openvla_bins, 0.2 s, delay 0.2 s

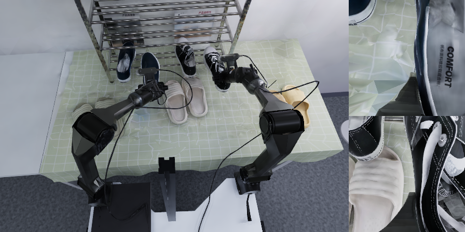R 227 -183 956, -13 -14 98, 98 -16 11, 69. L -106 -128 951, -10 -17 98, 99 -14 8, 63. Camera 907, 0 -47 -88

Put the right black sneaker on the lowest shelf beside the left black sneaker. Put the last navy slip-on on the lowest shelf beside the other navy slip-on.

117 101 150 129 134 140 72 121 99 147 126 132 135 56
